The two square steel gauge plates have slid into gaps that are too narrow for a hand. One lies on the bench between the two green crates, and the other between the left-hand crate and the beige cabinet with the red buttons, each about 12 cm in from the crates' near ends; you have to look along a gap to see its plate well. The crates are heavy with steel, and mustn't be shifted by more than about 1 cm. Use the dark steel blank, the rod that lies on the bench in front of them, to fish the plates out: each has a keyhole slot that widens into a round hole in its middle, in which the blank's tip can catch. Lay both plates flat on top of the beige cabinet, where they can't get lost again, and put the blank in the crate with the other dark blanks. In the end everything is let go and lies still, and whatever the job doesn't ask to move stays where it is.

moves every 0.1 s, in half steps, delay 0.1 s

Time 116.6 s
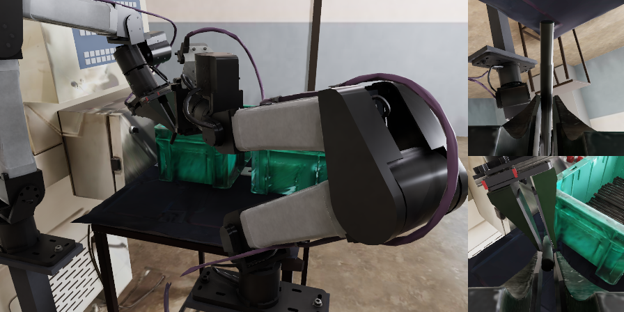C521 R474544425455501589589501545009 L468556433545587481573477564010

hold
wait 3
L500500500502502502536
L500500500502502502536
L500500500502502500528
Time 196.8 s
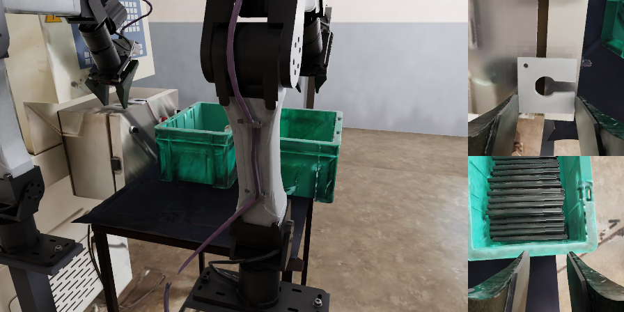C521 R542533443529559575593500464031 L424550474507587549597506476049

L509470521514508496490
L507472517512506496490
L506482511510506497490
L503490506506504497490
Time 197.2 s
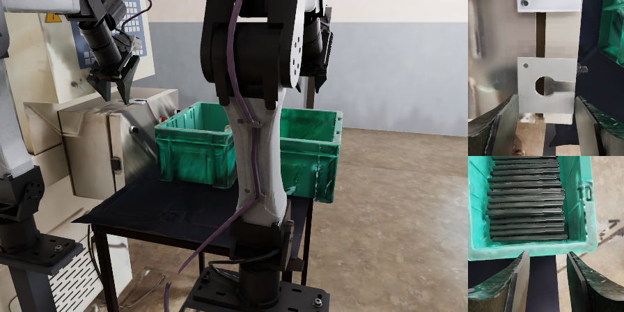C521 R542533443529559575593500464031 L425548476509584553596506473049

L500494500
L500496498
L499496496
L499496496
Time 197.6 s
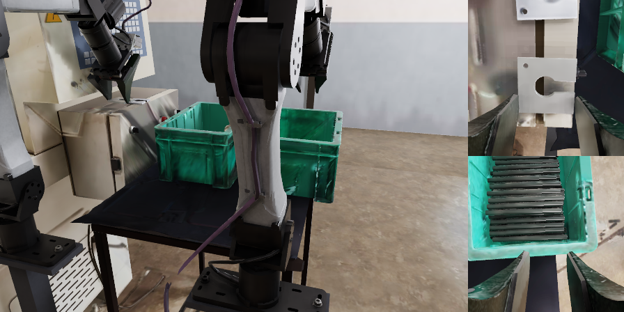C521 R542533443529559575593500464031 L425547477511583554596506472049

L499496496
L499498496
L499498496
hold
L500504498
L500504498
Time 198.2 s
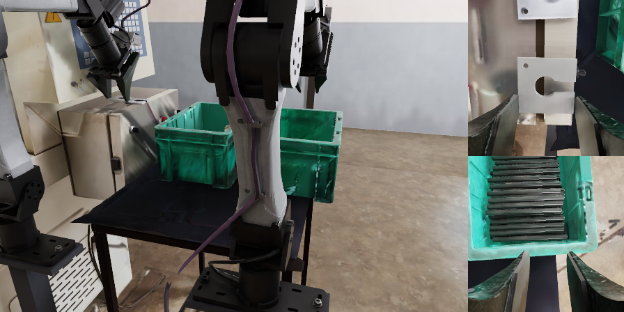C521 R542533443529559575593500464031 L425546477511583555596506472049

L500504498
L500504498
L500504498
L500504498
L500504498
L500504498
L500504498
L496510499
L494514499
L494512501
L493508505
L493508509
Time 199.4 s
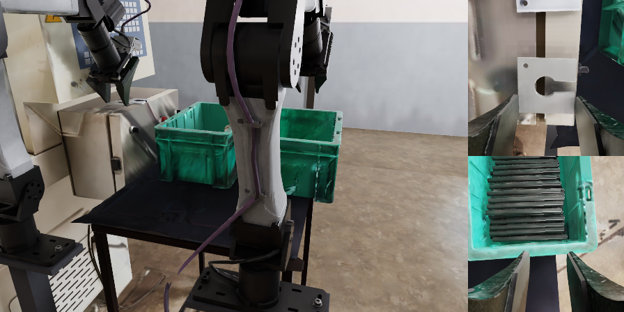C521 R542533443529559575593500464031 L424549476510584553596506472049

L495506509
L497506509
L497506509
L497504507
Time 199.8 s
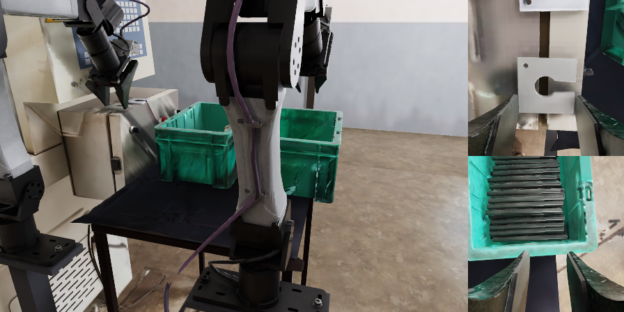C521 R542533443529559575593500464031 L423551476510584553596505473049

L497504507
L499508506
L499508506
L499514504
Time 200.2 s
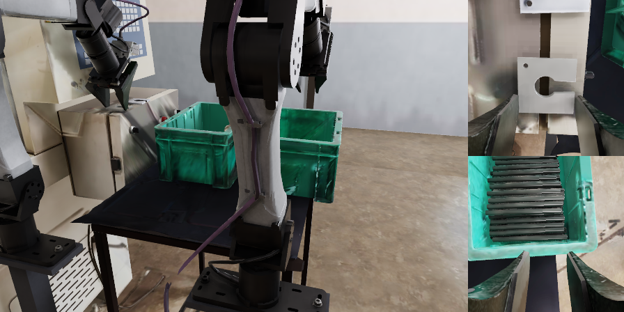C521 R542533443529559575593500464031 L423552477511583554596505473049

L500500500500500500490
L500500500
hold
hold
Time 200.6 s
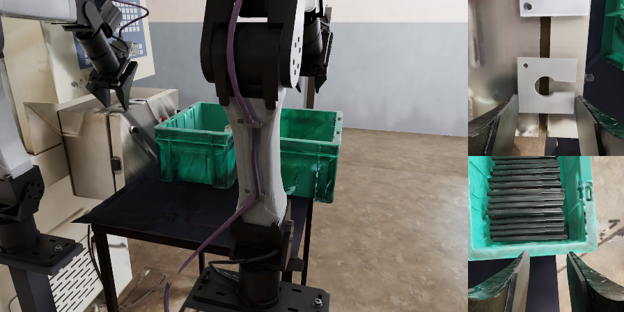C521 R542533443529559575593500464031 L424552477511583555596505473049

L500500500500500500514
L500500500500500500508
L500500500500500500507
hold
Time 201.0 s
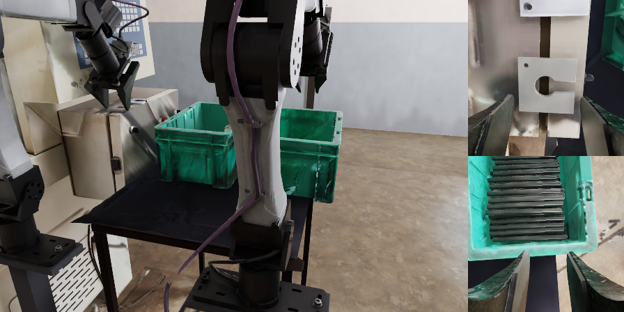C521 R542533443529559575593500464031 L424552477511583555596505473058

hold
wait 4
L506472499
L512442500
L521416507509500495500
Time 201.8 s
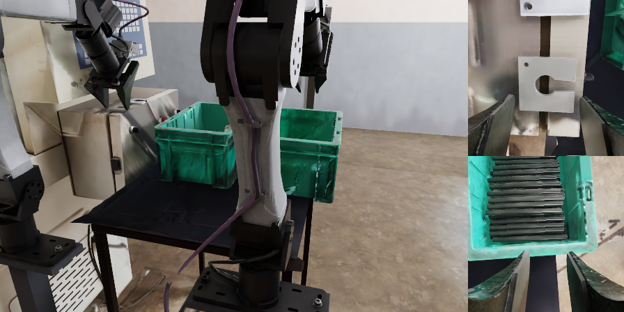C521 R542533443529559575593500464031 L424550477511582556596505473057

L530416510517502491500
L537434507518502487500
L542432508524502484500
L531440507522500487500
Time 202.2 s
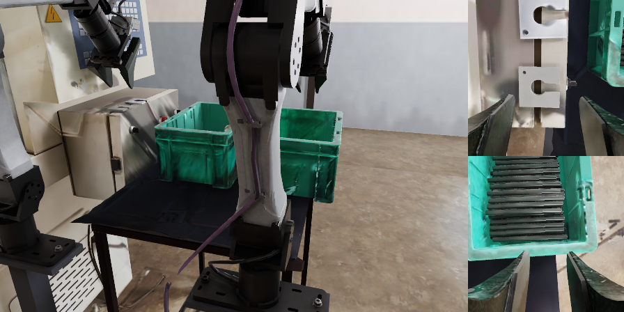C521 R542533443529559575593500464031 L428538480516576563596503472057

L522450509521500489500
L514464512515498492500
L510474513511498492500
L510478511509498495500
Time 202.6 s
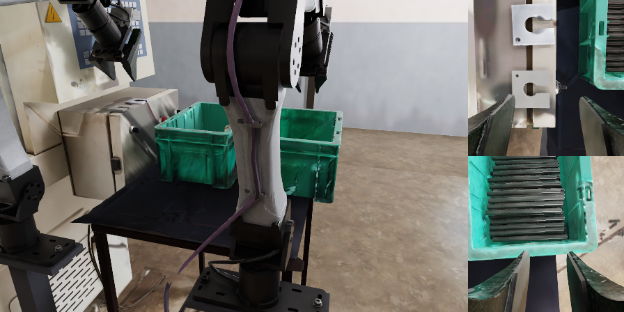C521 R542533443529559575593500464031 L430533479519572567596502471057

L510478511507498495500
L509480509507498495500
L507484507506500497500
L503494504
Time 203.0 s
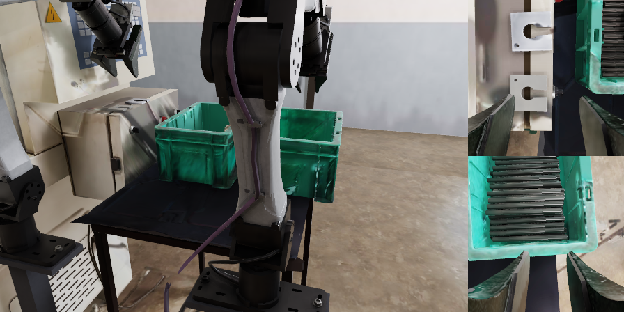C521 R542533443529559575593500464031 L431531480520570569596500472057

hold
hold
hold
hold
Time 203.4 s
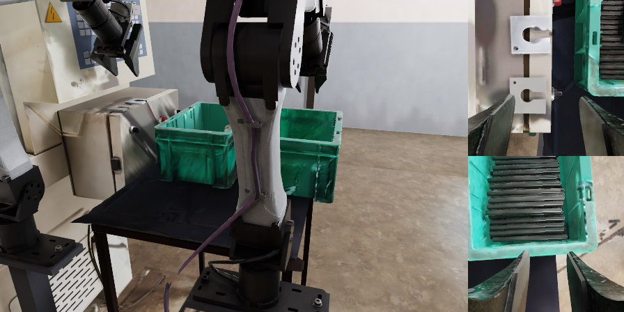C521 R542533443529559575593500464031 L431531481520569569596500472057

hold
hold
hold
hold
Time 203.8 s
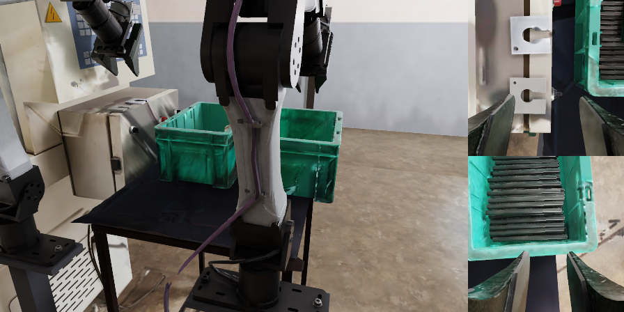C521 R542533443529559575593500464031 L431530481520569569596500472057

hold
hold
hold
hold
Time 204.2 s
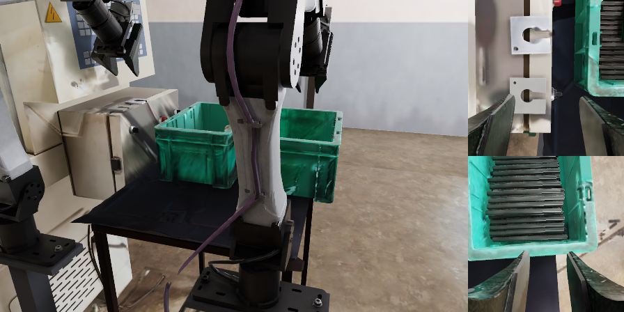C521 R542533443529559575593500464031 L431530481520569569596500472057

done
